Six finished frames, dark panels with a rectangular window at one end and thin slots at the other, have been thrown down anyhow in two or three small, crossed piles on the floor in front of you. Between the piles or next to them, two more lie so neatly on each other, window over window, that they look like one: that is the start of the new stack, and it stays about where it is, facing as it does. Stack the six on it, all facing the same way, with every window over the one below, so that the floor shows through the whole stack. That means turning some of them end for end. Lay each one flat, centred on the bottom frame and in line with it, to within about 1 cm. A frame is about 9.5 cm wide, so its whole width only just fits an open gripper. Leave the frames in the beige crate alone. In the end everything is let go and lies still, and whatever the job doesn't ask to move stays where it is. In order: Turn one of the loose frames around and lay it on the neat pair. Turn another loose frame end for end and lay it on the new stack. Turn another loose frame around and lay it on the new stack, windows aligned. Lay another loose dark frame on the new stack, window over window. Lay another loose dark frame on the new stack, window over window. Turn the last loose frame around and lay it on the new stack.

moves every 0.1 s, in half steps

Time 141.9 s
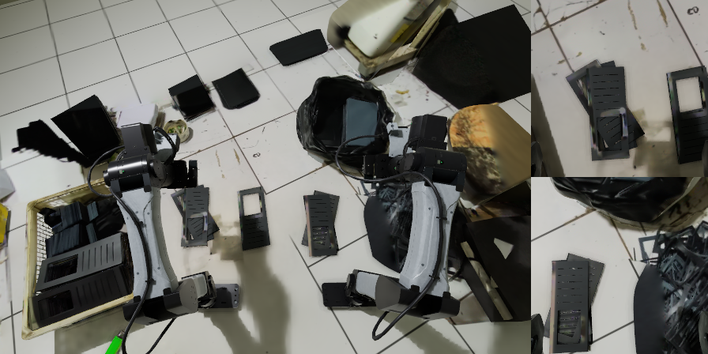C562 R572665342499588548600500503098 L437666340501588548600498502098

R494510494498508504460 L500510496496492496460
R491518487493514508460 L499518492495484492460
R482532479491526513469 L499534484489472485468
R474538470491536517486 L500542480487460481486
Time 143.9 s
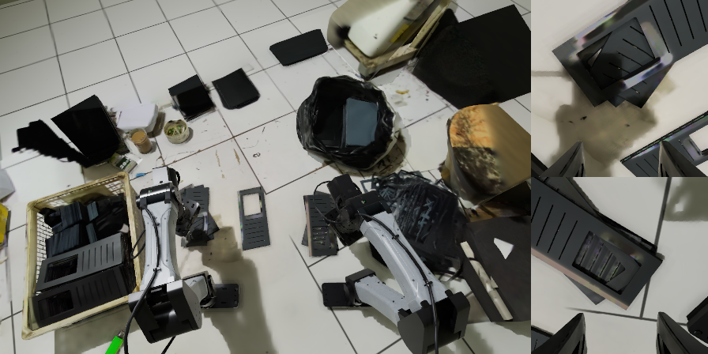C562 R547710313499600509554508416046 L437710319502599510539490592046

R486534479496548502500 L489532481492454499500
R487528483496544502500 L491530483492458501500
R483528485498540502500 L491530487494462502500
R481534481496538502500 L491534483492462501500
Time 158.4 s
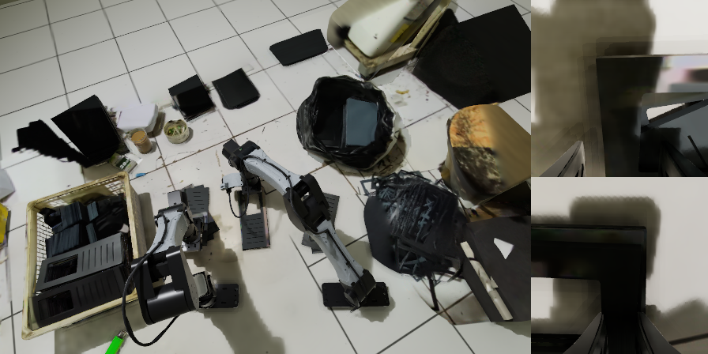C562 R482740361501600499483501599021 L435740313501600499494501600046

hold
R500500500500498500525 L498502498500500500463
R500498500500498500525 L498500500500500500463
R500498500500498500516 L500500500500500500484
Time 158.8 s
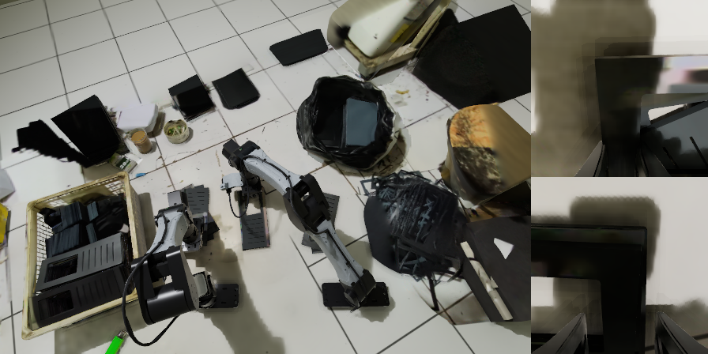C562 R482740361501600499483501598044 L435740312500600499494501600020

L500500500500502500491
L500500500500500500491
L500500500500500500491
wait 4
R496476504504500504500 L497486510510500503490
R493452508507500509500 L495474518518500505490
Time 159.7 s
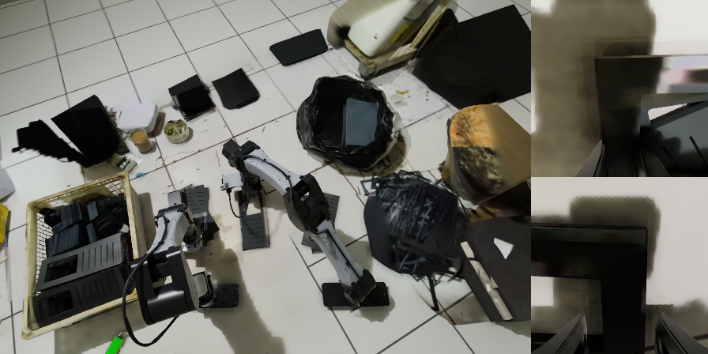C562 R482740361501600499482501598044 L435739313500600500494500600020

R502428500509496509500 L495448520520508505490
R511406493509490511500 L497430518516516505490
R532402476507482509500 L499434516508526503490
R549412462506478506500 L500444524506534502490
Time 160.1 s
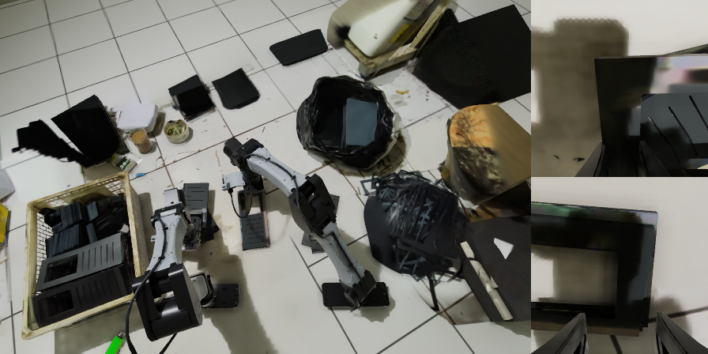C562 R485732358500600501476499597044 L435732313499600504500496600019

R555434456502478502500 L502456520502536500490
R557452456502476502500 L505468518500536500490
R562462454502476502500 L507474519500538500490
R568464453502476504500 L511480517498540500490
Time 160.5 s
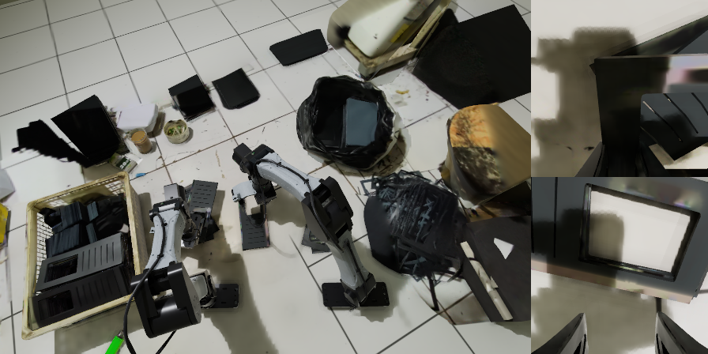C562 R494728348503600498464503593044 L436729313500600501516499599019

R570464455504474504500 L511482519498542500490
R571468457504472506500 L510482523500544500490
R563472463504474504500 L508484521502542500490
R563476461506472506500 L508484523504544500490
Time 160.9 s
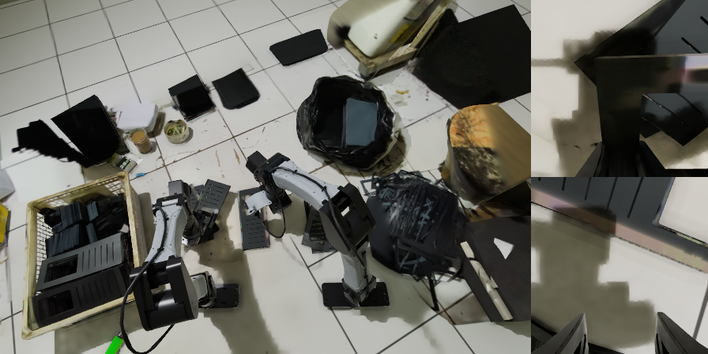C562 R504727340504600497453505588044 L438729315501600498533502594019

R565478459506470506500 L510484525504548500490
R555478468506476506500 L508484525504540500490
R554478470506472506500 L510484527506544500490
R559484464506468506500 L512484529506550500490
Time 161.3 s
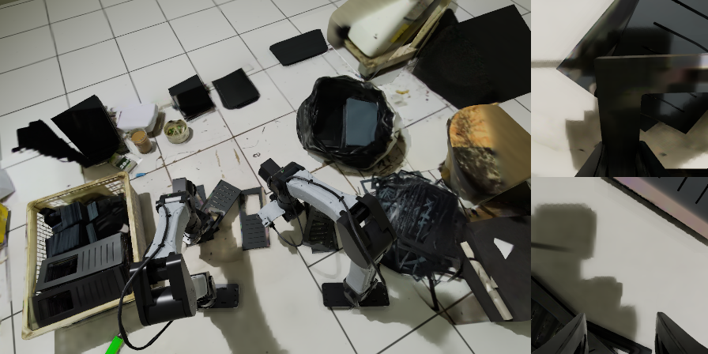C562 R514726332503600497439504579044 L439729316500600497554502584019

R567484457504464504500 L516484533506556500490
R563482459506462506500 L515484535506560500490
R557486462506460506500 L517484535506560498490
R553488464506458504500 L517484537506560498490
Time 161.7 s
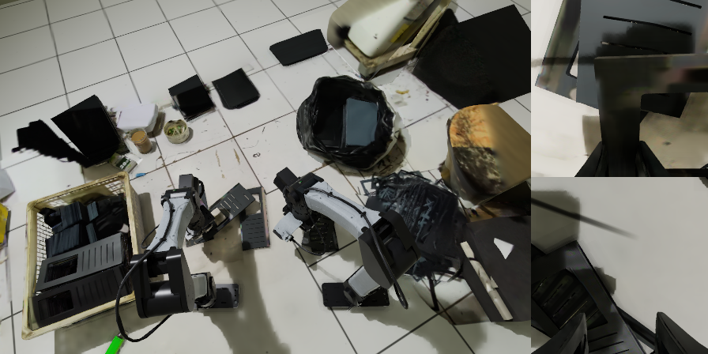C562 R524725324503600497425504565044 L442729319500600496575502566019

R544490473504462504500 L519484540506560498490
R536492481504464504500 L521486540506562498490
R527492488504474504500 L523486542508562499490
R521492492504480504500 L523486544508562499490
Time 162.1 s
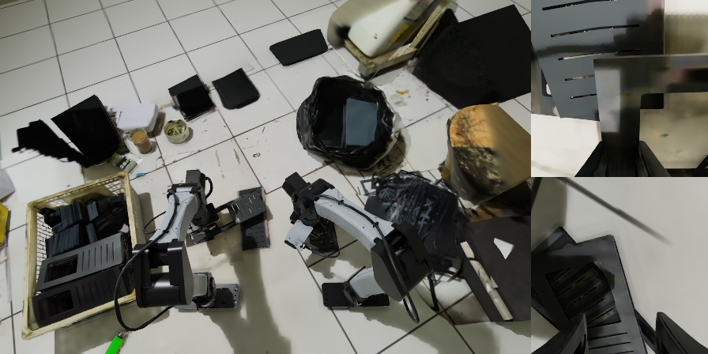C562 R529725321502600498415503552044 L445729322500600495590502544019

R514492497504488504500 L525484546508562499490
R510494499504494502500 L525484546508560499490
R508494499 L526484548508560497490
R508494499 L526486548508560497490
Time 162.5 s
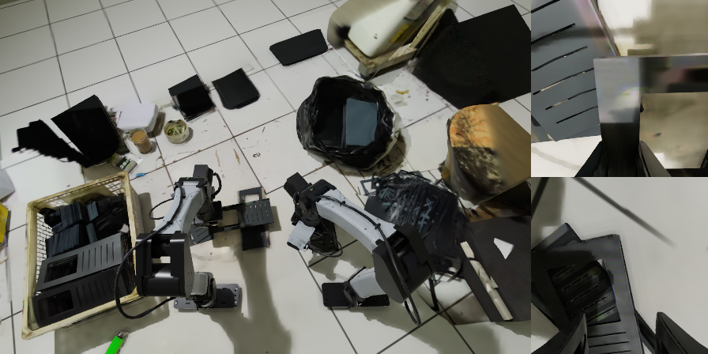C562 R529724320502600498412503547044 L448729326499600495599501516019

R508494501 L528486548508562497490
R508494501 L530486548508562497490
R506494502 L532486551508562497490
R504496502 L532486551506562496490
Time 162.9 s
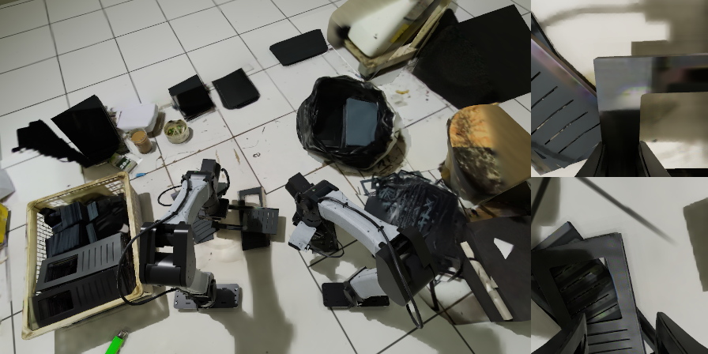C562 R530724320501600499412501547044 L453729331499600495599500483019

L532486551506562496490
L534486549506560496490
L536486549506560496490
L536486549506562496490
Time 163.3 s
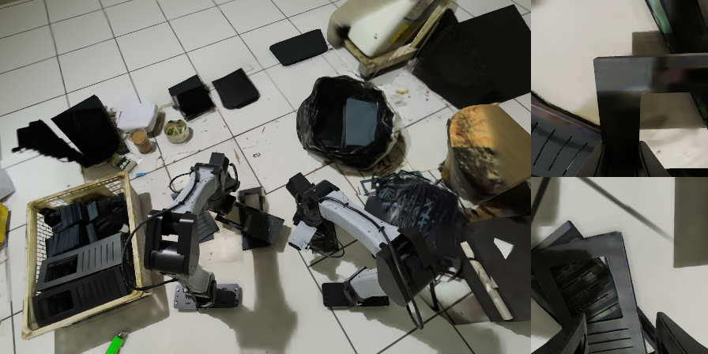C562 R530724320501600499412501548044 L457729337499600496590499455019

L536486549506562496490
L536486549504562494490
L538486549504562494490
L540486549504562494490
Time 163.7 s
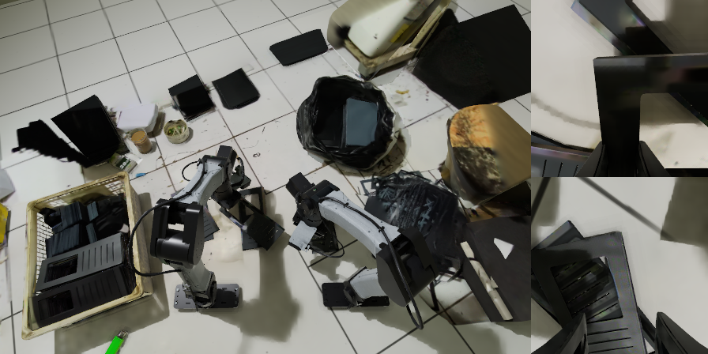C562 R530724320501600499412501548044 L462729344498600497573499431019

L543488547504562496490
L543488545502562496490
L541488543502558496490
L537488539502552496490
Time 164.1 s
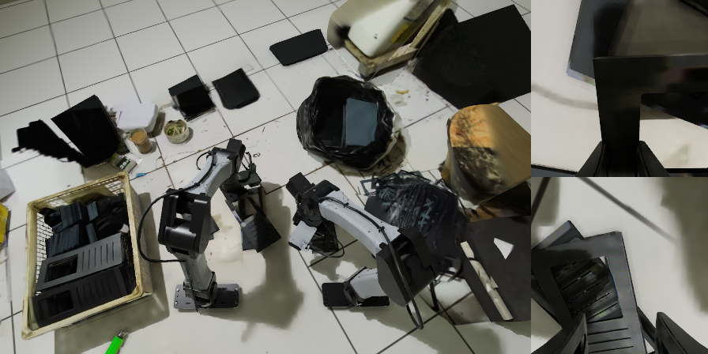C562 R530724320501600499412501548044 L467729350498600498551499414019

L534486535502544496490
L524488524502532496490
L522488522502528496490
L521488520502526496490
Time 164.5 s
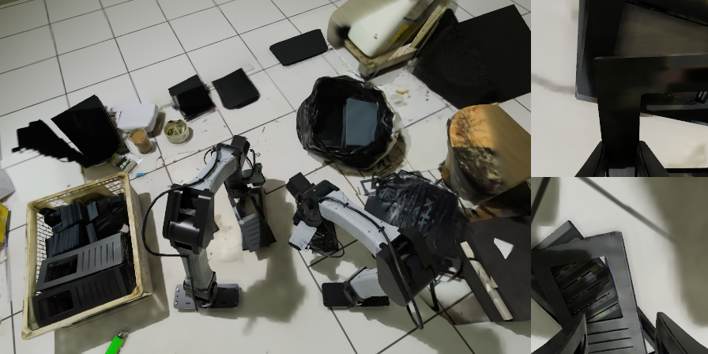C562 R530724320501600499412501548044 L469729353498600498536499407019

L524488524502526494490
L522488522502524494490
L523488520500524496490
L525490518500522496490
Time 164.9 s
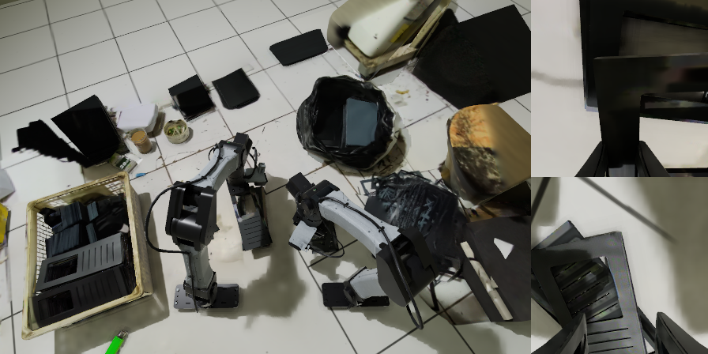C562 R530724320501600499412501548044 L471729356498600498527499404019

L521490516502518494490
L517490511502512494490
L513488509502508494490
L513488509502506496490
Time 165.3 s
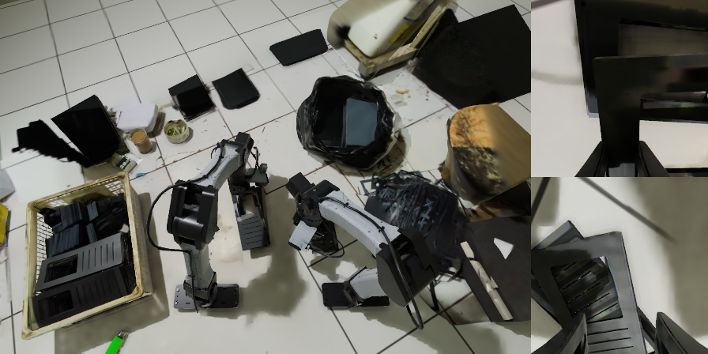C562 R530724320501600499412501548044 L472729356497600498522498402019

L513488509502504494490
L513488509502504494490
L512490507
L512494503
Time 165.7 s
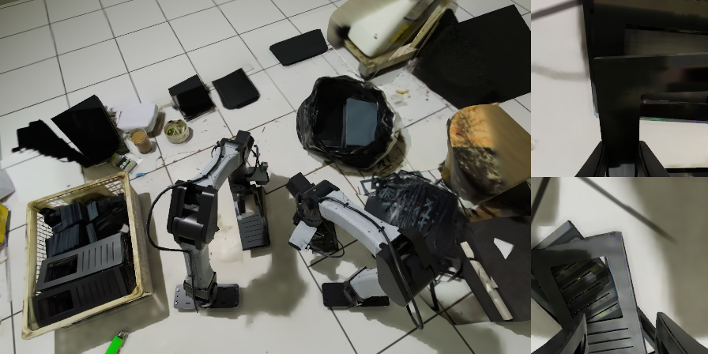C562 R530724320501600499412501548044 L472727357498600499521500402019

L508498501
L506500498
hold
hold
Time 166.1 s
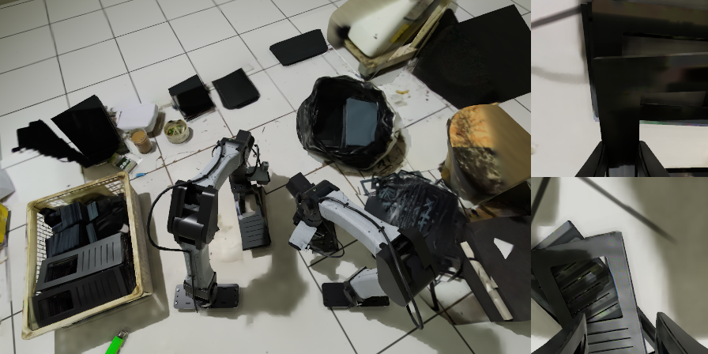C562 R530724320501600499412501548044 L473727357500600499520499402019

hold
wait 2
R502528500 L511518509500508502490
R502550502500502500500 L521530516500514502490
R506550494 L521532514500514502490
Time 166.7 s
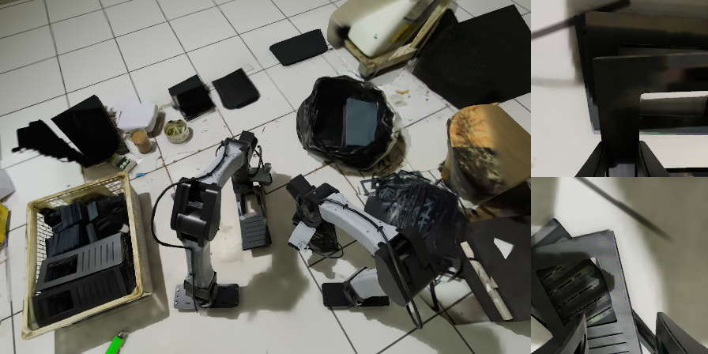C562 R530727321499600502412498548044 L476730358499600497516497401019

R509550493492502495500 L513526515502510500490
R506548494492502495500 L507520515504508500490
R507548492492502495500 L505520514504506500490
R507542490494500496500 L505518510502506500490
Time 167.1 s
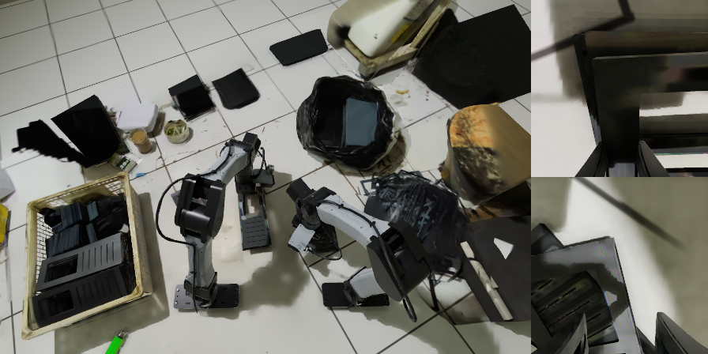C562 R530734322499600502413498549044 L477734359499600497512497401019

R507536490494500498500 L506518506
R507528490492500495500 L504512506
R505526492492500495500 L502512506
R505526492494500498500 L500516504
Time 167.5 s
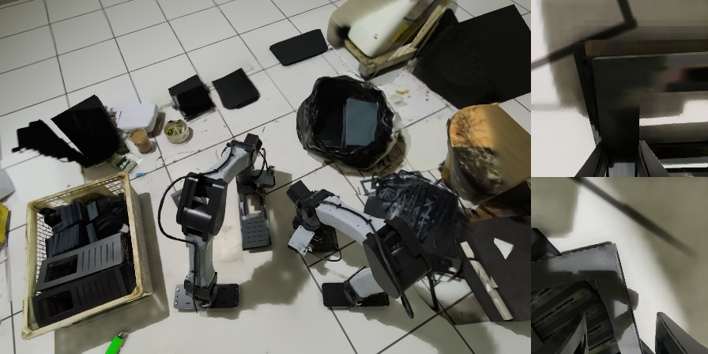C562 R530736322499600502413498549044 L478735360499600497511497401019

R505528492494500498500 L498520504
R505526490492500495500 L496520498
R503524490492500495500 L496520494
R503522490494500498500 L495520492
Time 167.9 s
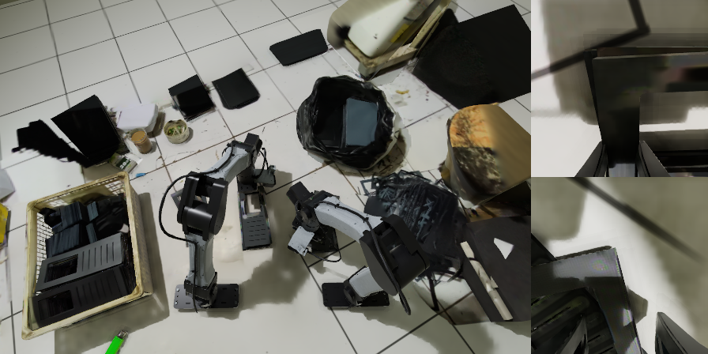C562 R530739322499600502413498549044 L478737361500600499511499401019

R503518490494500498500 L495520490
R505514490494500498500 L493518487
R503512492494500498500 L493516487
R503512492494500498500 L495516490
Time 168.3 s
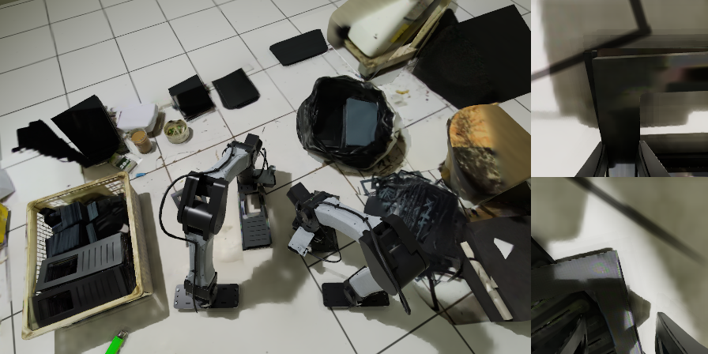C562 R530740322499600502413499549044 L478737361500600499511499401019

R503512492494500498500 L495516490
R503510492 L495516490
R500506494 L495512490
L496506496
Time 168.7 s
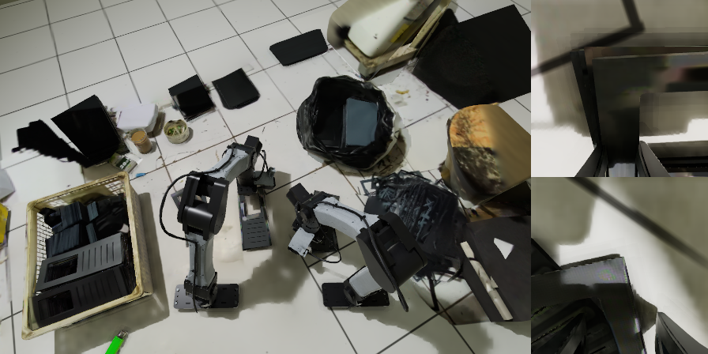C562 R531741321501600500413501549044 L478739360500600498511498401019

hold
hold
hold
R498500500500500500464 L498500500500500500527
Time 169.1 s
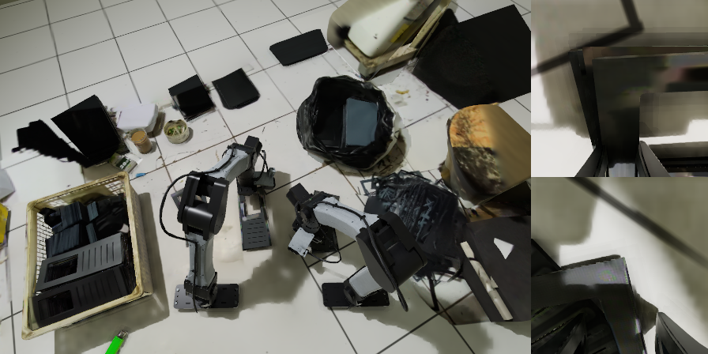C562 R531741321501600500413501549044 L478739360500600498511498401019

R498500500500500500464 L498500500500500500527
R498500500500500500484 L498500500500500500517
R500500498500500500489
R500500498500500500489
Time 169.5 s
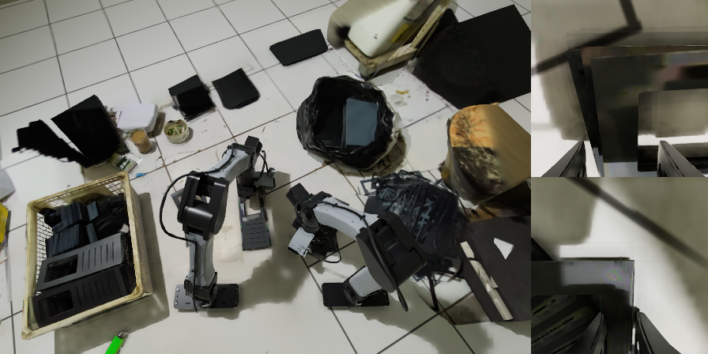C562 R531741321501600500413501549021 L478739360499600497510498401045

R500500498500500500489
R496486504504500504490 L500480506508500499500
R491474509510500507490 L503458512514500497500
R487444515511508509490 L499432512514498497500
R485418519514514507490 L495406516516498495500
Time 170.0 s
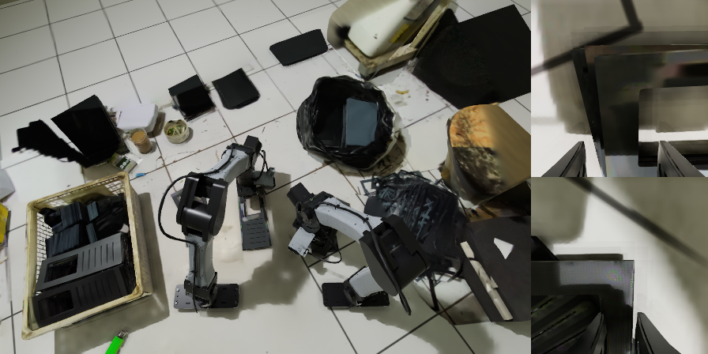C562 R531738321500600500414500550021 L478737360500600499510499401045

R474416528510528505490 L483406515510494497500
R463424537508538503490 L477414516508492499500
R461446533502546500490 L463436515504490500500
R464468531498552498490 L457448513504490500500
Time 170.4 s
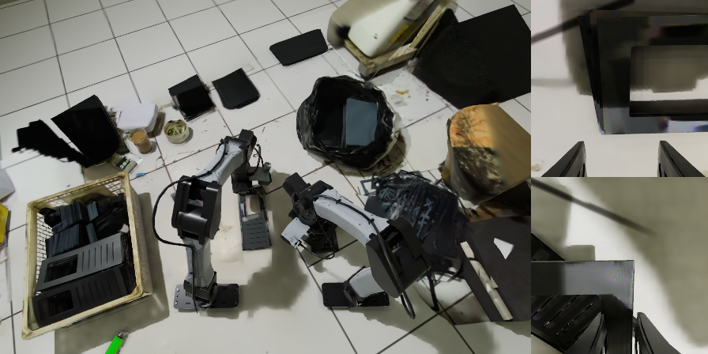C562 R527729324500600501424499565021 L474729359499600496514496401045

R464482531498556498490 L455456515506490498500
R461484533500556500490 L455460515508492499500
R459484533502558500490 L455462515508492499500
R459484535502558502490 L455462513508492499500
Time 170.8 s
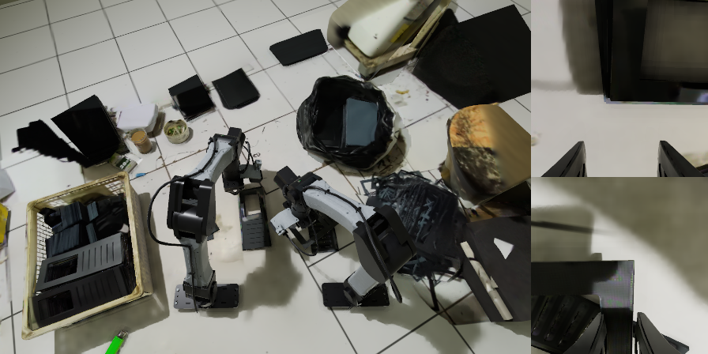C562 R522728328501600498444502583021 L466729360499600495519495402045

R459486533504558502490 L455464513510492499500
R461486533504558502490 L455464511510492499500
R461486533504558500490 L455464509508492499500
R461486533504558500490 L454468505508492501500
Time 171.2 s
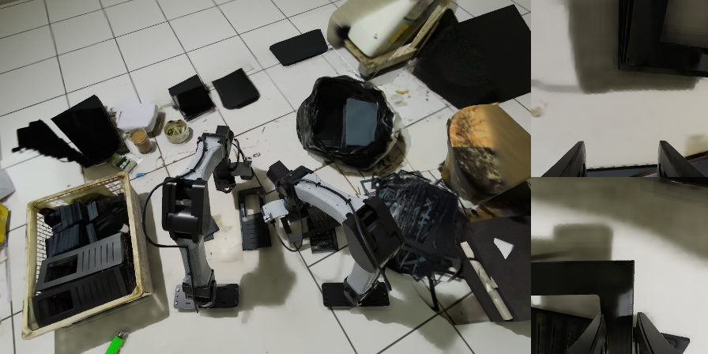C562 R517728333501600499470502595021 L459728361500600496524496403045

R463486533504558502490 L454472505508492501500
R465486534504558502490 L454472503506492500500
R467484534502558500490 L452474500506490500500
R466486532502558500490 L452474502506490500500
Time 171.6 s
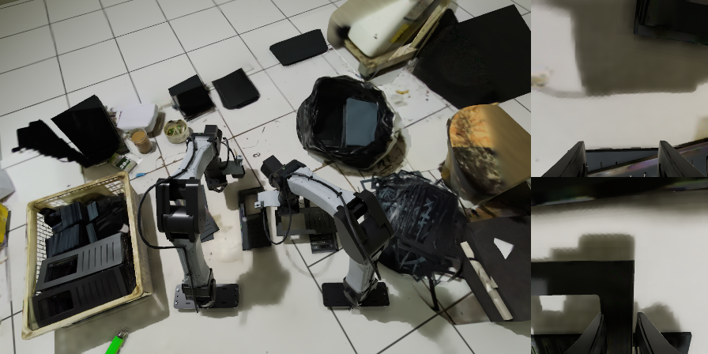C562 R513728336501600498494502600021 L452727361500600496529496404045

R466486532504558502490 L452474502506492500500
R468486530504558502490 L452474502506492500500
R468486528504558502490 L452474502506492500500
R468486528504558502490 L454474503506492500500
